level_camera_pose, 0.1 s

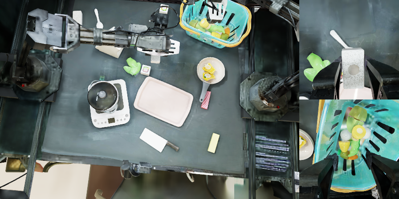R 243 793 498, 1 100 4, 11 -5 99, 50. L 33 869 385, -2 94 33, 100 4 -6, 36. Camera 953, 1 98 21, 100 -1 0
R561698374501600504511495599050 L508717346498594533600504494036

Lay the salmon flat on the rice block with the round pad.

R560694369501600507500493600048 L509715337503594533599502485000
